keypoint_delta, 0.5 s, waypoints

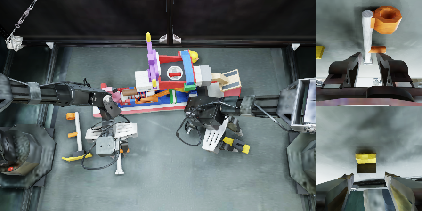R 214 822 178, 66 70 -28, 42 -2 91, 44. L -157 829 144, 8 80 -59, 99 -3 10, 27. Camera 849, -4 94 35, 100 4 0

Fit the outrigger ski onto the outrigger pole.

R492512501499501497502500505 L502509491500499497491498497
